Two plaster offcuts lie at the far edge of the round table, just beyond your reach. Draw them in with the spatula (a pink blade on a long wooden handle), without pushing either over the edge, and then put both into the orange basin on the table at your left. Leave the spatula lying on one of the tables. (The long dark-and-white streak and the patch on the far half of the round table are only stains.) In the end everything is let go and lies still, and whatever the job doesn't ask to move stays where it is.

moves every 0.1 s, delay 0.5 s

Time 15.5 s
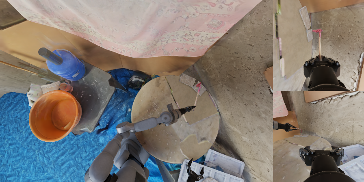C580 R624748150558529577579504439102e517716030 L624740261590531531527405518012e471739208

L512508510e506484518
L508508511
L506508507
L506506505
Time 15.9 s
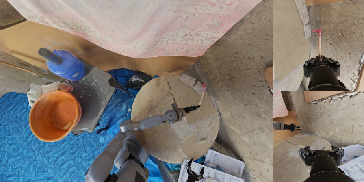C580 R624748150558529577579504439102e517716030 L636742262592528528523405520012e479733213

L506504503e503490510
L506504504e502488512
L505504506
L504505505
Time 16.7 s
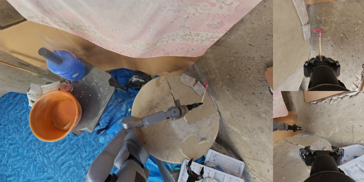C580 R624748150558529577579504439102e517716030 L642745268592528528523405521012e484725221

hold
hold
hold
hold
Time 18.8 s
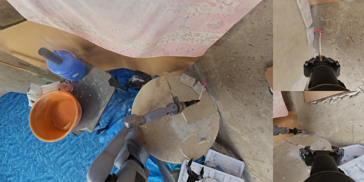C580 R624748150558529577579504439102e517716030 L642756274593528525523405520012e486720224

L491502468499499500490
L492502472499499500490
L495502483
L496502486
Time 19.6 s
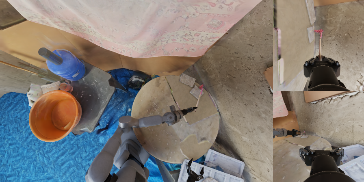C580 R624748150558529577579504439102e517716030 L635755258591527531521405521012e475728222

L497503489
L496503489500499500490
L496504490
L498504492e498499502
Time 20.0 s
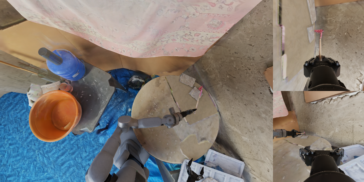C580 R624748150558529577579504439102e517716030 L633755255591527532521404521012e473729222

L499503495e499497504
L500503496
L500502497
L500502497
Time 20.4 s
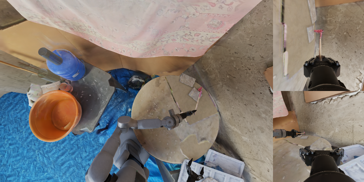C580 R624748150558529577579504439102e517716030 L632755252590527533520404521012e472729222

L500502497
L500502497
L500502497
L500502498
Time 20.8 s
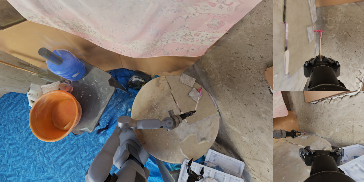C580 R624748150558529577579504439102e517716030 L632755251590527534520404521012e471729223

L500502498
L500502499
L500501499
hold
L494501488
L489501477500499501490
L487501469500498501490
L487498468
L488497471500498499490
L489497477
L492497481
L496497490
L496498494500499500490e497507491
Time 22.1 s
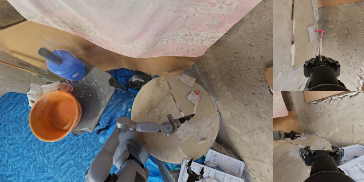C580 R624748150558529577579504439102e517716030 L628757241589528535521405522013e468732220

L495498494e497508489
L495498493500498499490
L496498496
L497498496
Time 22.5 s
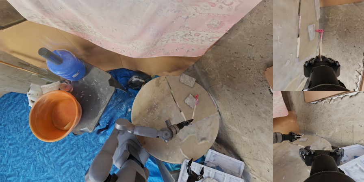C580 R624748150558529577579504439102e517716030 L624756232589528536521405523013e465734218

L497498496
L497498495
L497498496e498506490
L498498499e498506491
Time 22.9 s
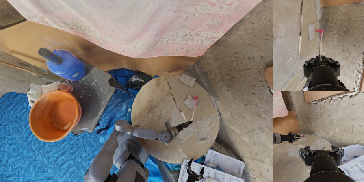C580 R624748150558529577579504439102e517716030 L623757229589528537521405523013e464737215

L499497502
L500497504
L500498504
L500498504
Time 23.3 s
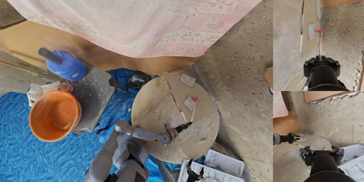C580 R624748150558529577579504439102e517716030 L622757226588528537521405523013e464738213

L500498504
L500498503
L500498503
L500498503
L500499502
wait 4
L491500494
L482500487500502500490
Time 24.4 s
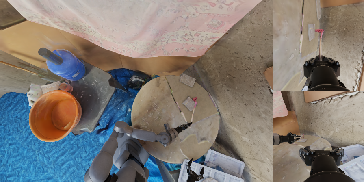C580 R624748150558529577579504439102e517716030 L621756226588528538520405523012e463739211

L476501479499504500490
L476501477499505500490e472508491
L476501475499506500490e471509488
L475501477499505500490
L485500486
L487500486499503500490
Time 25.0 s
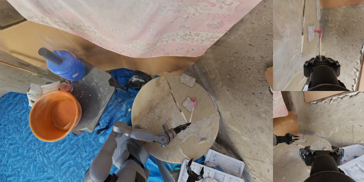C580 R624748150558529577579504439102e517716030 L617756224589527537520405522012e458740211

L485501485499503500490e483505490
L484502484500503501490e481506487
L491501489
L493500492499502500490
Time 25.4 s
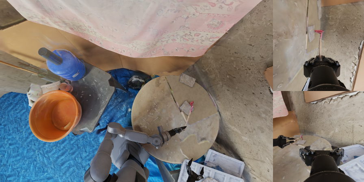C580 R624748150558529577579504439102e517716030 L608756217591527532521405521012e448742209

L492501492
L491501491499502500490
L493501491e490504490
L493501492e491504489
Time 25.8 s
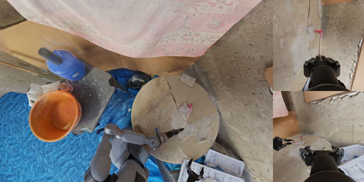C580 R624748150558529577579504439102e517716030 L602756213592527529522405520012e442743206

L493501492499502500490
L493501492
L495501494
L498501495
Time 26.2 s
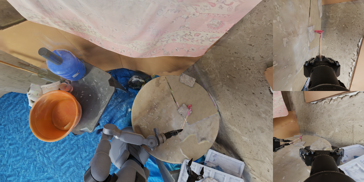C580 R624748150558529577579504439102e517716030 L600756211592527528522405520012e439743206

L499501496e499502495
L499502496e499502495
L500501497
L500501497
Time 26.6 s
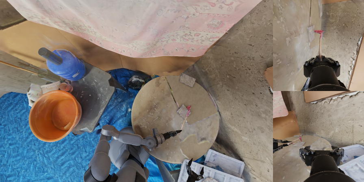C580 R624748150558529577579504439102e517716030 L597756209593527526522405520012e436744203

L500501497
L500501497
L500501498
L500501498
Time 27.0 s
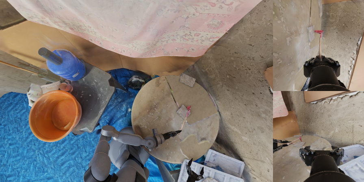C580 R624748150558529577579504439102e517716030 L597756209593527526522405520012e436744202

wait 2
L492501490
L485501481501501501490
L480500476
L480499478e481504480
L481499480e481505475
L484498484
L487498489
L492499495
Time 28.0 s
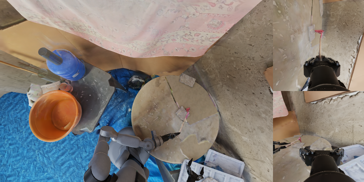C580 R624748150558529577579504439102e517716030 L593756203593528525523405519012e433744200

L494499496e493502485
L493499496e492503482
L493499496
L495499498
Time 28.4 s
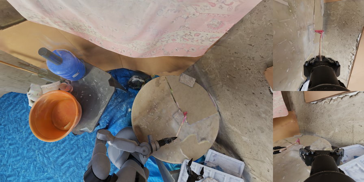C580 R624748150558529577579504439102e517716030 L586756195593528525524405519013e426745194

L495499498
Re499500500 L496499500e497499499
L496499499e496500496
Re499500500 L498500501e499499504
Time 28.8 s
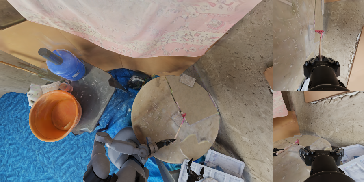C580 R624748150558529577579504439102e517716030 L583756191593528524524405519013e423745189

L497500500
Re499500500 L498500501e501498510
L498500501
L500499502
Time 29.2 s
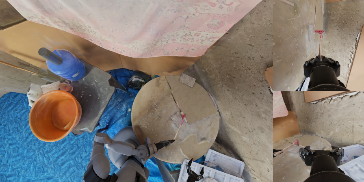C580 R624748150558529577579504439102e517716030 L582756189593528525524405519012e421745188

L500499502
L500499503
L500499503
L500500503
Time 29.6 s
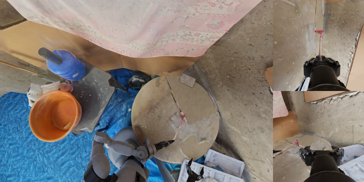C580 R624748150558529577579504439102e517716030 L581756188593528525524405520013e421745189

L500499503
L500499502
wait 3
L487500501500503500490
L475500501500507500490
L467500501500510500490
L466499499500511500490
L466499500500510500490e460470515
L466499500500510500490e463468514
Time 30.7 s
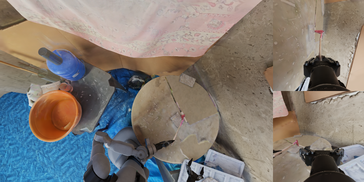C580 R624748150558529577579504439102e517716030 L580756189593528524524405519013e419743191

L465500501499511500490
L466500503500511500490
L485492505500506500490
L503485507
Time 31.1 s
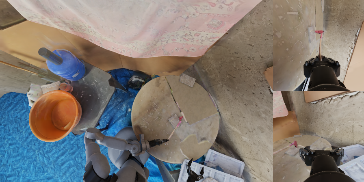C580 R624748150558529577579504439102e517716030 L567756189595528511526405515012e405733200

L513472510
L516464515
L521472521501497498490
L523486526501495499490e518521494
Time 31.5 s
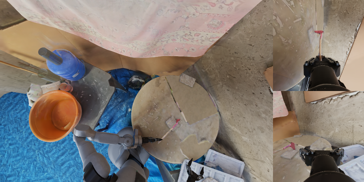C580 R624748150558529577579504439102e517716030 L555756190596528498528405512012e393720207

L521496527500494500490e519521492
L522496530500493499490
L522498530500494499490
L521499529500494500490
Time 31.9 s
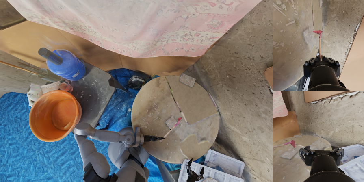C580 R624748150558529577579504439102e517716030 L559747196596528498528405512012e395720210

L521499531501494500490
L523498530500494499490
L522499530500494500490e525516495
L521500529500494500490e526515495
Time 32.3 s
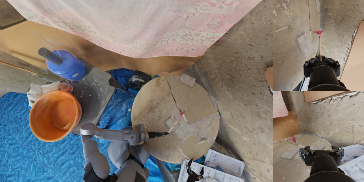C580 R624748150558529577579504439102e517716030 L568745206596528506527405515012e403728209

L522499530500494500490
L521499531501494500490
L521498531501494499490
L521500530500493500490
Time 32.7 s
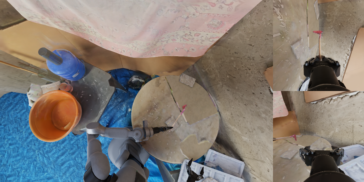C580 R624748150558529577579504439102e517716030 L577744218595528514526405517012e413733209

L521500530500493500490
L522499529500494500490e529508497
L522501530500494500490e530507496
L521499529500494500490
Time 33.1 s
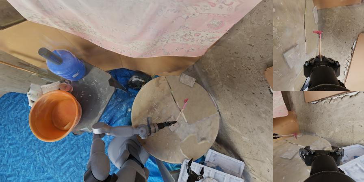C580 R624748150558529577579504439102e517716030 L585744230594528522524405518012e423738209

L520500530500494500490
L522499531500494500490
L521500530500494500490
L521499530500494500490
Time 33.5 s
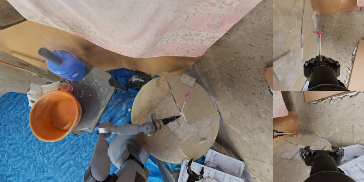C580 R624748150558529577579504439102e517716030 L592744240591528529523405520012e433740209

L521500531500494500490
L521499530500494500490
L521501531500493500490
L521501531501493500490
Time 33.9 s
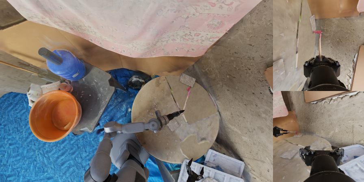C580 R624748150558529577579504439102e517716030 L602744253588528537521405523012e446741210

L520501530500494500490
L517503531500496500490
L515504530e517486515
L511506527e513485516
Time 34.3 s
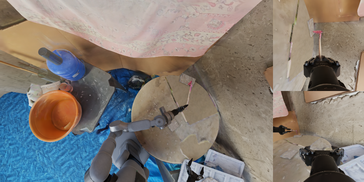C580 R624748150558529577579504439102e517716030 L611743265585528545519405524012e458739212

L509504521501499501490
L506504510
L506502507
L506502508e504491510
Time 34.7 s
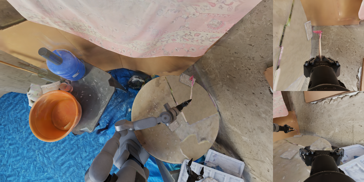C580 R624748150558529577579504439102e517716030 L618743277582528550517405525012e468736214

L505501510e503490512
L503501509
L503502506
L504502505
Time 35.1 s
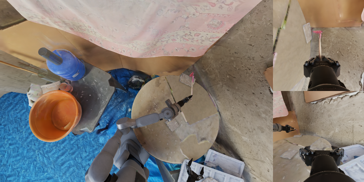C580 R624748150558529577579504439102e517716030 L621745284581528552517405525012e472732218

L505501505
L504500506e502491509
L502499504e500493509
hold
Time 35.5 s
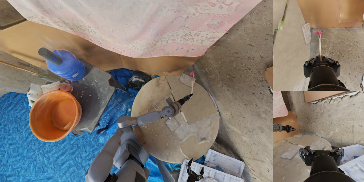C580 R624748150558529577579504439102e517716030 L622746288581528552517405525012e473729221

L501500498
hold
hold
L498507503500507500490
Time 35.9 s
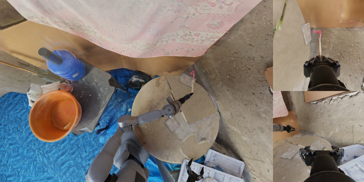C580 R624748150558529577579504439102e517716030 L624746290581528551517405526012e474728223

L495514508500515500490
L489520516500511501490
L491520514500507501490
L499519503500504500490
L498520505
L498513498
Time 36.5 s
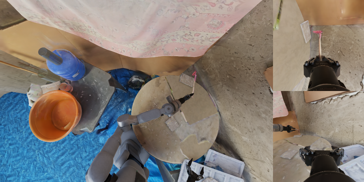C580 R624748150558529577579504439102e517716030 L625747289585528544519405524012e473726224

L497506494
L494501492
L493500490e487502503
L491500489e485502503
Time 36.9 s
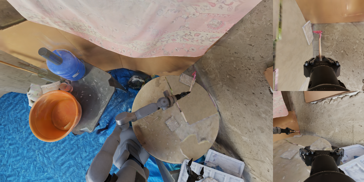C580 R624748150558529577579504439102e517716030 L622755294589528536521405521012e471725227

L490499488500502500490
L488500486500503500490
L486501487500503500490
L480502483500505500490
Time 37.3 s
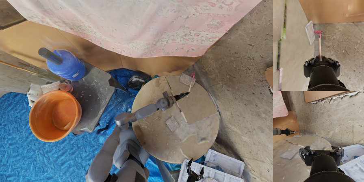C580 R624748150558529577579504439102e517716030 L620757292589528537521405522012e469726227

L475501481500506500490
L475501482499505500490
L481501481499505500490
L484502484499504501490
